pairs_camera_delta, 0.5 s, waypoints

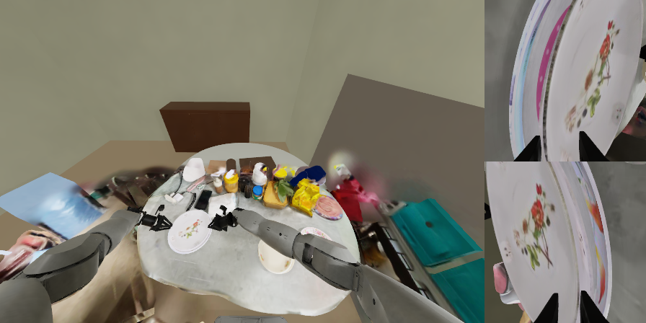R -189 387 808, -81 44 38, 58 63 52, 14. L -432 386 808, 81 45 37, 59 -62 -53, 25. Base. Camera 880, 0 -77 -64

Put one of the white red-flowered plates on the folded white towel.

R: position x=-8 y=+4 z=+3 rotation rx=+0.0 ry=-0.1 rz=+0.0 grip=-1 | L: position x=+3 y=+3 z=+2 rotation rx=-0.1 ry=-0.1 rz=+0.0 grip=+1 | base forward=+0 left=+0 turn_left=+0.0
